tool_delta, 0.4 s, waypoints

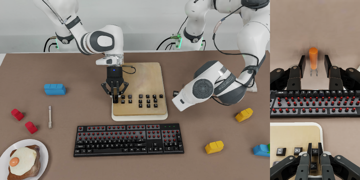R -78 828 536, 3 67 -74, -100 1 -3, 16. L 268 859 581, 7 87 49, -99 -1 16, 40. Camera 876, 2 81 59, 100 -2 0

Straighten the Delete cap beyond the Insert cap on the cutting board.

R501498501499500500496 L492500488500500499500
